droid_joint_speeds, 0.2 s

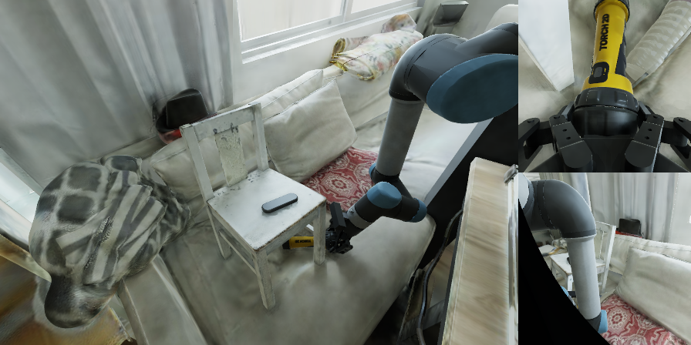R joints -141 30 67 -210 -91 4, 312 424 66, 32 23 -92, 57 -82 -1, 64. Camera 228 880 825, 48 -54 -69, -79 -61 -6

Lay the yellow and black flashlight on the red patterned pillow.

[-0.06, -0.17, 0.37, -0.11, 0.04, -0.09, 0.72]
